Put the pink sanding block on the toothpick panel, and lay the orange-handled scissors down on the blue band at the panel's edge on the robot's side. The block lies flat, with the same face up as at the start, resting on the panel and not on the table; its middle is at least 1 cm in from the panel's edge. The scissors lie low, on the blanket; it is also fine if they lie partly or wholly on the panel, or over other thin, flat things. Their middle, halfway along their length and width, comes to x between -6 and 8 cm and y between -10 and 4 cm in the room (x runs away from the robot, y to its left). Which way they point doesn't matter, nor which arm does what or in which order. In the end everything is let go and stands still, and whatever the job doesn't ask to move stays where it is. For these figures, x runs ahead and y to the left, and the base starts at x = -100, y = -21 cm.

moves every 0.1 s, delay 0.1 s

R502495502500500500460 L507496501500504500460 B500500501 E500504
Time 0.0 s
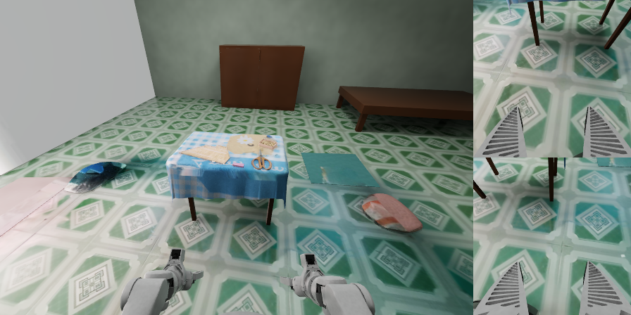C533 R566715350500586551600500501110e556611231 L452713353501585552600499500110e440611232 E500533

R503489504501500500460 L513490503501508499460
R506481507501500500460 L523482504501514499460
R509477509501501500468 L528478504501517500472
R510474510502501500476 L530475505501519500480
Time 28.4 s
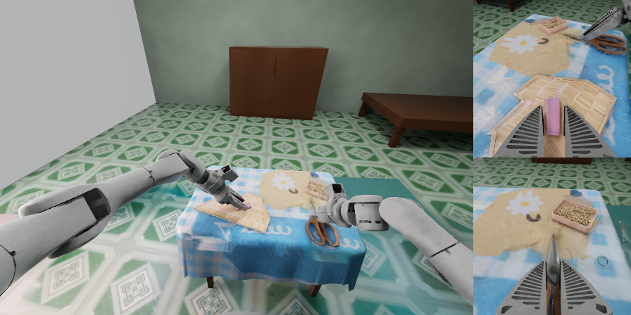C533 R587661390501576565600500499024e605598258 L512658397562576520531500405039e423561309 E500533

hold
R495494498 L494495498
R489487496 L488489497
R477477495500497500490 L477481497
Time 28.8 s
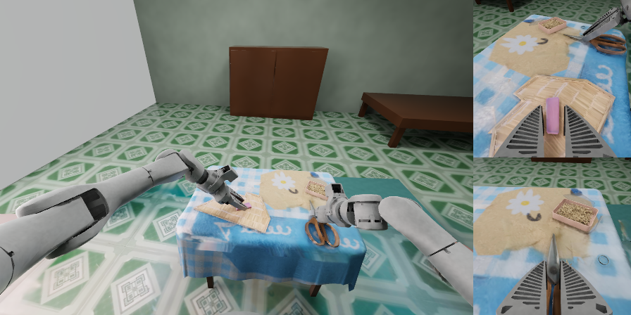C533 R585660389501577564600500499024e604599259 L510657396562576519530500405039e420560308 E500533

R469469496501495499490 L470475498
R465467495501492499490 L465472499
R464467495501489500490 L464471500
R466468495501488500490 L464472501
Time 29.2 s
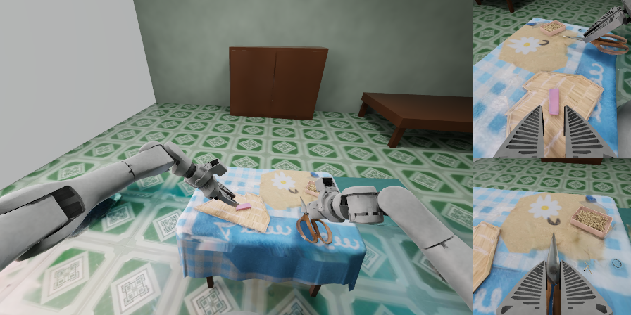C533 R570650386494577563600501510024e603598261 L498647395562576519530499405039e412557305 E500533

R467468494501488499490e513486516 L464472501
R473473496501490499490e517483515 L469476501
R482476499501493498490 L474480501
R493484503501497499490 L486488501
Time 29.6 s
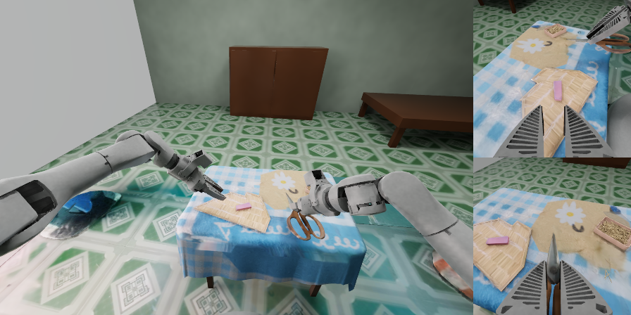C533 R558640383485577562597501523024e606595266 L486639394561577519530499405039e405552301 E500533

R498492502e506494504 L495493502
R501497501e506495501 L500496502
R502496502 L501496502
R501496502 L500498501
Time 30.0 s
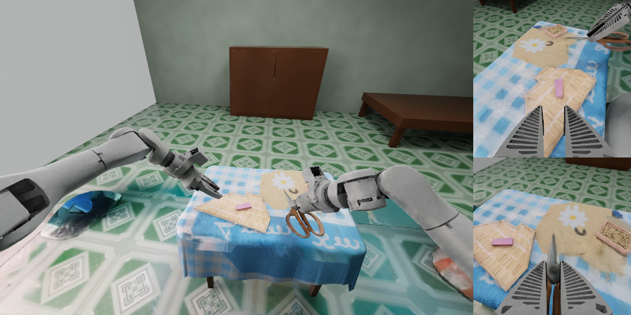C533 R558639383485577561597500524024e608593267 L485638394561577519531500405039e404551300 E500533

R500497502 L500499501
R500497501
R501498501
hold
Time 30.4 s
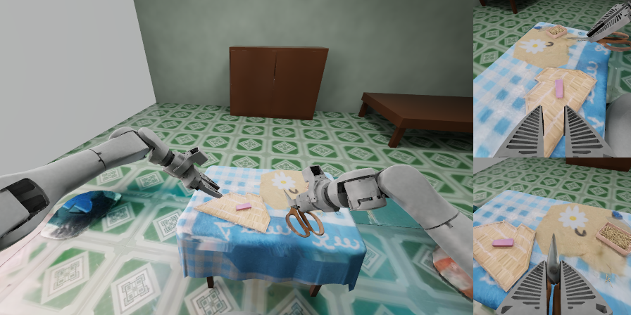C533 R557639383484577562597500525024e608592267 L485637395561576520531500405039e404551300 E500533

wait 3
R495502499500495500490
R489503497500490500490
R488506495500488499490
R492506495500492499490e519483500
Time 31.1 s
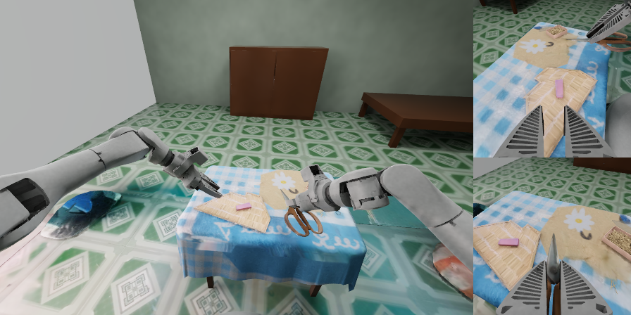C533 R553639383477576560594501535024e611590268 L485637395561576520531500405039e404551301 E500533

R492506495500492499490e520480502
R492502498500489499490
R490502498500488499490
R490503498500488499490
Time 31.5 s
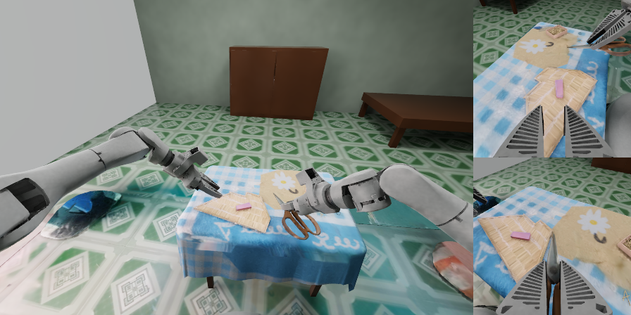C533 R548641381469577556588500548024e616585268 L485637395561576520531500405039e404551301 E500533

R489505497500488499490
R489503498501488499490
R489503498501488500490e508487506
R488503498500488500490
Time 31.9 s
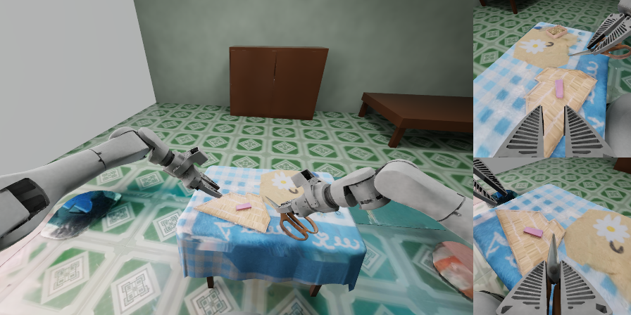C533 R543643379459577550578500563024e619581270 L485637395561576520531500405039e404551301 E500533

R491501500500489499490
R489501500501488500490
R488503499501488500490
R489503499500488500490
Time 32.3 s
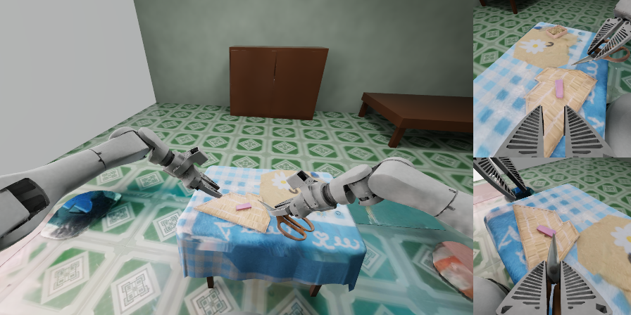C533 R538645378452577542565500576024e620578273 L485637395561576520531500405039e404551301 E500533

R488502500500488500490
R486501500501488500490
R485502499501488500490
R485503499500488500490
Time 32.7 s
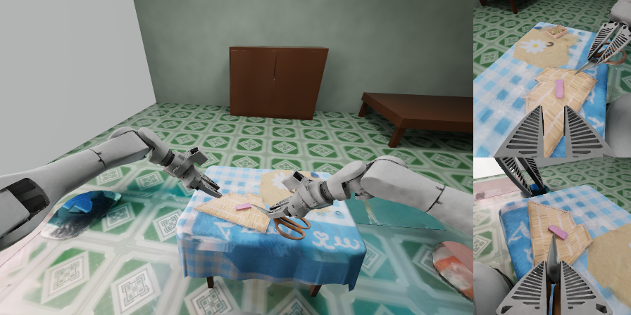C533 R533646376445577533551499586024e618576277 L485637395562576520531500405039e404551301 E500533

R485503499500488501490
R485502500501488501490
R486503499501488500490
R485503498500487500490
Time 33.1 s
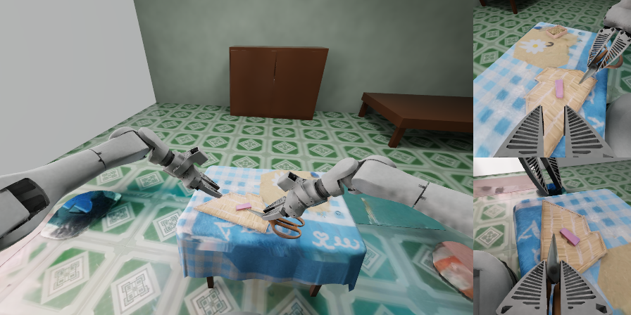C533 R528648375440577523536499593024e616576281 L485637395562576520531500405039e404551301 E500533

R485503499500487500490
R485503500501488500490
R484504499501488501490
R485505497500488501490
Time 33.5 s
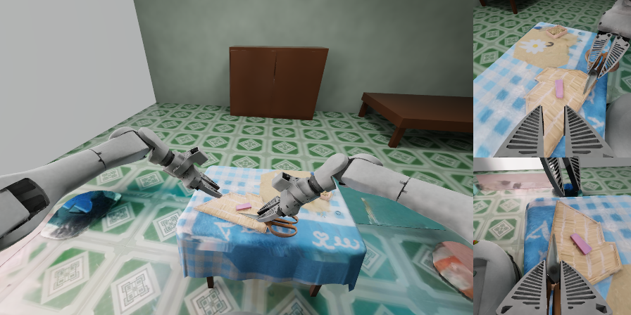C533 R523650374437577513519499598024e611577287 L485637395562576520531500405039e404551301 E500533

R485505498500488500490
R485505498500488500490
R486504498500489500490
R490503499500493500490
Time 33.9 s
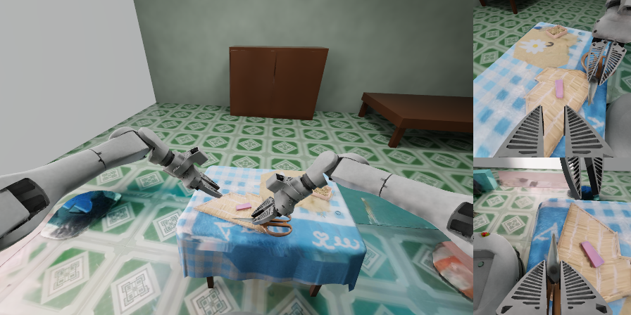C533 R518652373436577502503500600024e605577292 L485637395562576520531500405039e404551301 E500533

R491503499
R491506498
R492507497
R493508497
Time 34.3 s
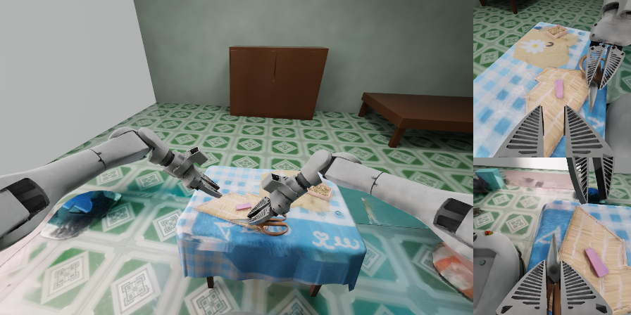C533 R514652373435576501500499600024e602578294 L485637395562576520531500405039e404551301 E500533

R494509497
R496508496
R497508496
R497509496e501498500
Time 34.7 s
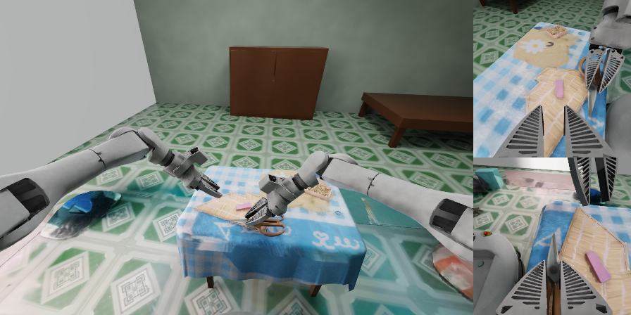C533 R513653373435576501500499600024e601578294 L485637395562576520531500405039e404551301 E500533

R497510496e501498500
R497504500
R497503501
R496505498
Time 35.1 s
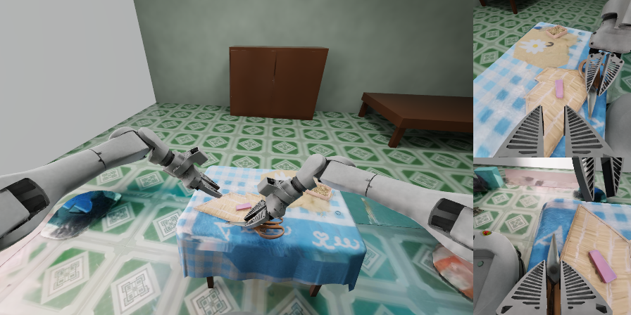C533 R512656372436577501500499600024e601578295 L485637395562576520531500405039e404551301 E500533

R496505498
R497505498
R497505497
R497505497
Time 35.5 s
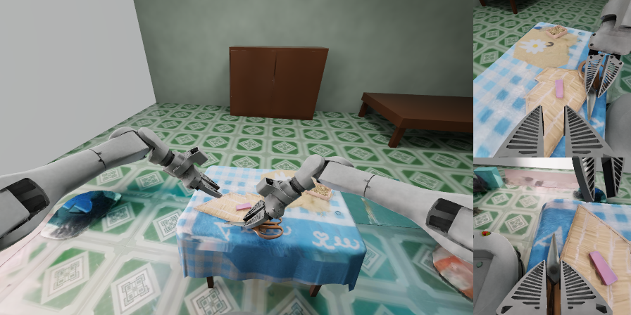C533 R511656372436577501500499600024e601578295 L485637395562576520531500405039e404551301 E500533

R497506497
R498506496
R498506496
R498507497
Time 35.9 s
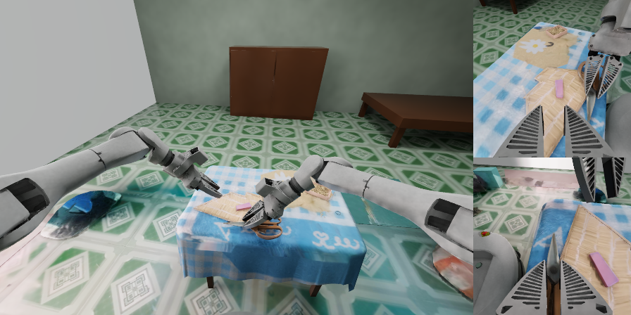C533 R510656372436576501500499600024e600578295 L485637395562576520531500405039e404551301 E500533

R499507497
R499507497
R499508497
R499508496
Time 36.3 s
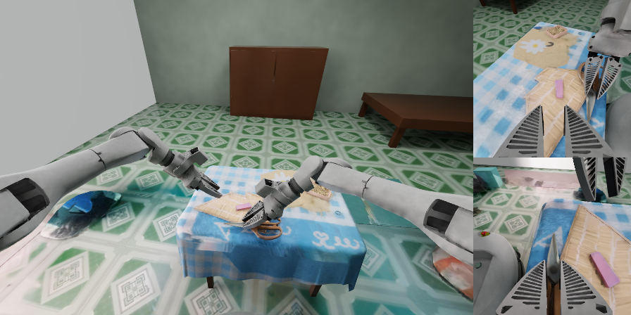C533 R510657372435576501500499600024e600579295 L485637395562576520531500405039e404551301 E500533

R499507496
R499506497
R499505497
R499505497
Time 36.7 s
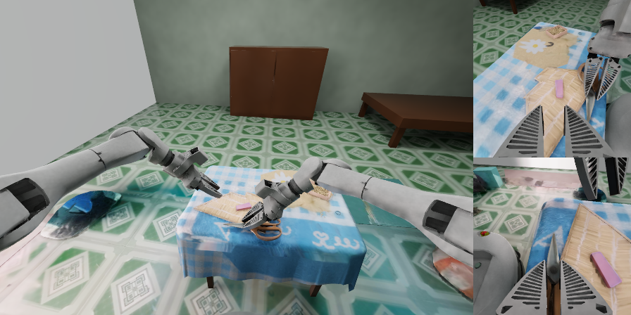C533 R510658372436576501500499600024e600579295 L485637395562576520531500405039e404551301 E500533

R499503498
R500502499
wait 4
R500500500500500500517
R500500500500500500517
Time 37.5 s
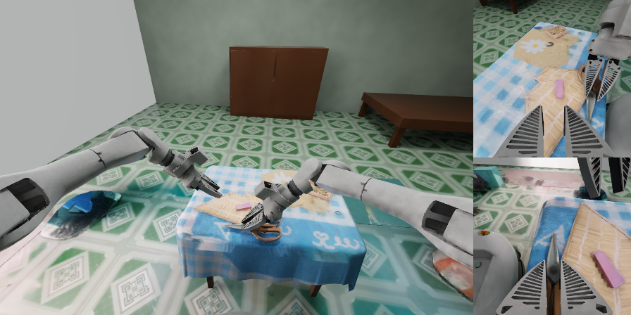C533 R510659371436577500500500600025e600579295 L485637395562576520531500405039e404551301 E500533

R500500500500500500516
hold
hold
hold
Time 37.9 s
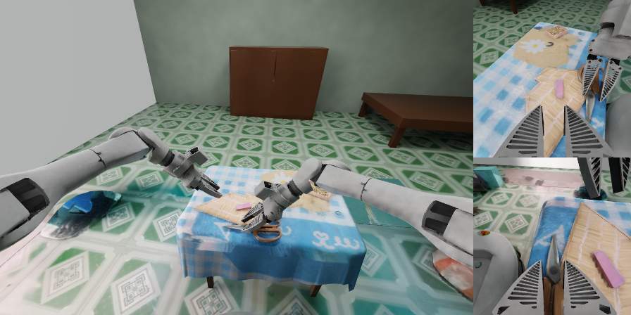C533 R510659371436577500500500600039e601579294 L485637395562576520531500405039e404551301 E500533

hold
R505493500
R510486500
R518474501
R524464503
R526461504
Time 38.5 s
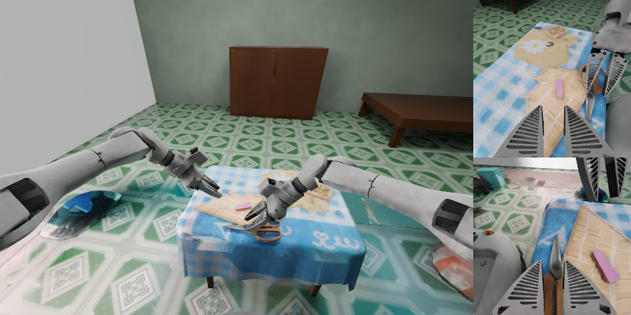C533 R515651370436576500499500600039e604576294 L485637395562576520531500405039e404551301 E500533

R526461504
R522465504
R518471504
R510483503
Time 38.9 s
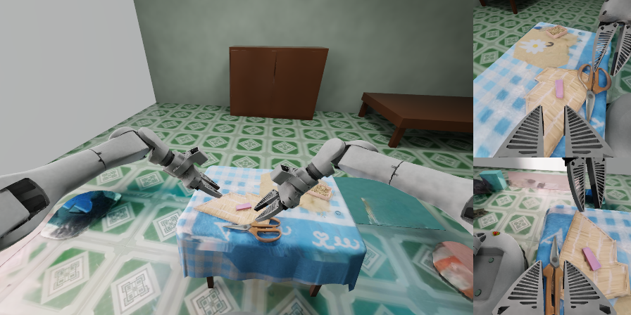C533 R523639370436577500499500600039e610571293 L485637395562576520531500405039e404551301 E500533

R505491503
R502495502
R501496502
R501496502
R501496502
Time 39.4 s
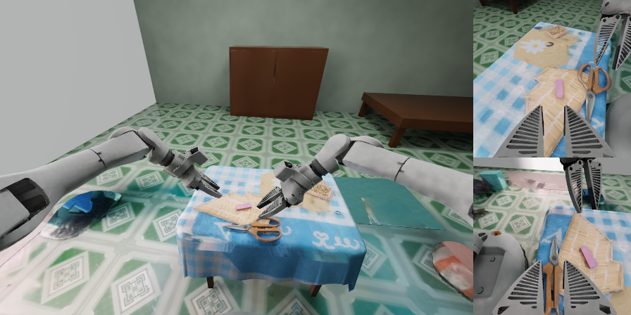C533 R524638371436577500500500600039e611570293 L485637395562576520531500405039e404551301 E500533

R501497502
R500498501
hold
hold
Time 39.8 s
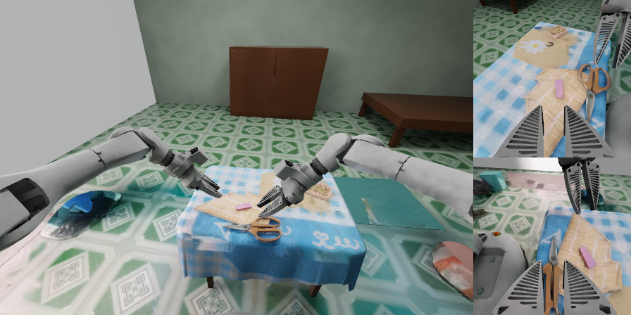C533 R524637371436577500500500600039e611569293 L485637395562576520531500405039e404551301 E500533

hold
hold
hold
hold
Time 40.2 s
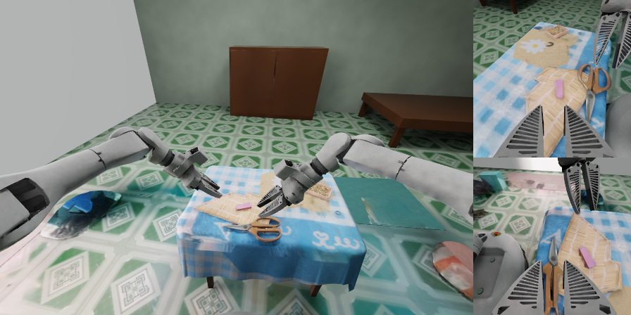C533 R524637371436577500500500600039e611569293 L485637395562576520531500405039e404551301 E500533

hold
hold
hold
hold
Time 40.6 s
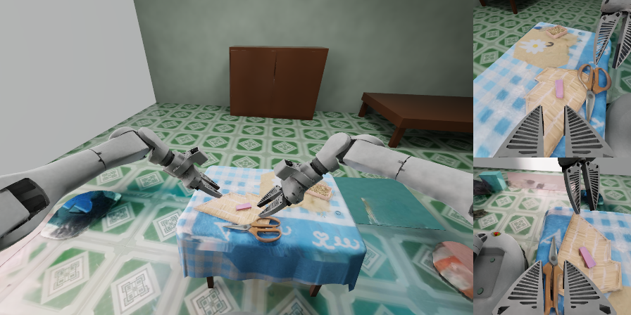C533 R524637371436577500500500600039e611569293 L485637395562576520531500405039e404551301 E500533

hold
hold
hold
hold
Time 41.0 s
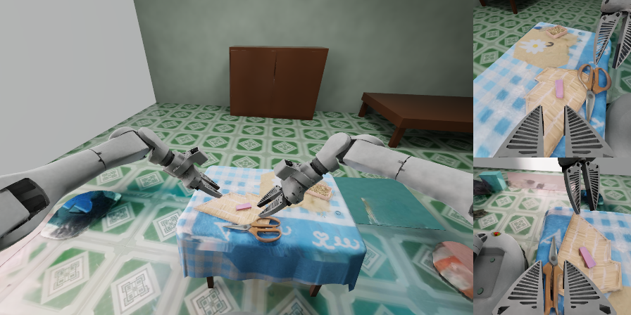C533 R524637371436577500500500600039e611569293 L485637395562576520531500405039e404551301 E500533

done
